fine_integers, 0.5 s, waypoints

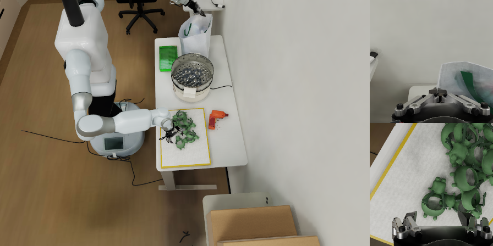R 466 -459 109, 24 -3 -97, 83 52 19, 75. L 730 433 301, 73 1 -68, -1 -100 -3, 3. Camera 469 -1011 1415, 4 45 -89, 100 -8 0
46623,-45950,10896,14326,25342,1410,7546,73015,43345,30062,-28593,423,-12361,290

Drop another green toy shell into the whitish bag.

47159,-46613,7374,20650,21052,2427,7440,73013,43344,30077,-28600,432,-12355,0
